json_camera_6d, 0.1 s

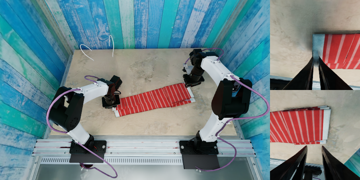R 330 -26 855, 2 50 87, 98 -18 8, 31. L -141 107 892, 0 52 85, 98 -17 10, 11. Camera 852, -2 -49 -87
{"right": {"position": [0.330, -0.026, 0.855], "rotation": [-0.194, -0.848, 0.493, 0.981, -0.180, 0.076], "gripper": 0.031}, "left": {"position": [-0.141, 0.107, 0.892], "rotation": [-0.199, -0.836, 0.511, 0.980, -0.171, 0.103], "gripper": 0.011}}

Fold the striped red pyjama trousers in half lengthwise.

{"right": {"position": [0.330, -0.026, 0.855], "rotation": [-0.194, -0.848, 0.492, 0.981, -0.180, 0.076], "gripper": 0.030}, "left": {"position": [-0.140, 0.104, 0.890], "rotation": [-0.193, -0.846, 0.497, 0.981, -0.177, 0.080], "gripper": 0.000}}
